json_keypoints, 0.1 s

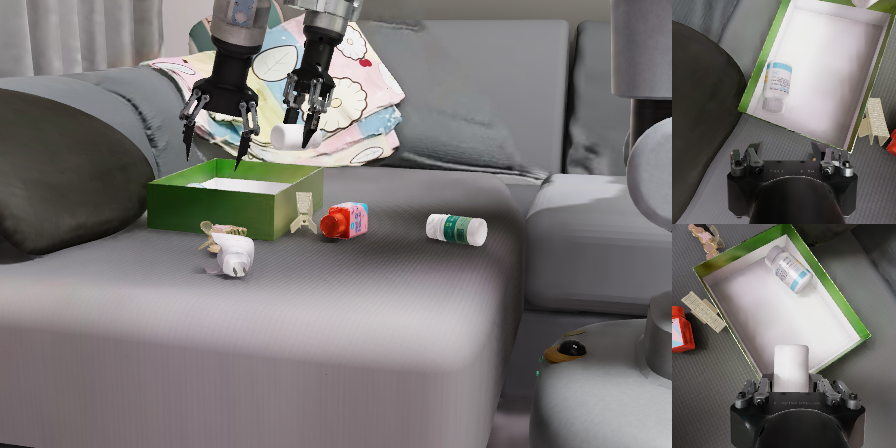R 604 -191 122, 21 18 -96, 85 -52 8, 44. L 642 77 119, 31 -19 -93, -90 -37 -22, 68. Camera 105 1296 297, 27 -94 -20, -96 -28 0
{"right": {"points": [578.7, -212.8, 237.3, 576.6, -174.0, 119.4, 631.0, -207.4, 124.8]}, "left": {"points": [605.2, 100.6, 230.5, 602.8, 61.1, 109.0, 682.0, 93.7, 128.7]}}

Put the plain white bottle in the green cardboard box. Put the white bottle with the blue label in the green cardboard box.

{"right": {"points": [608.4, -194.4, 236.5, 628.7, -166.5, 121.1, 645.7, -176.7, 123.4]}, "left": {"points": [590.5, 131.6, 230.3, 581.5, 91.4, 108.2, 665.2, 129.6, 125.4]}}
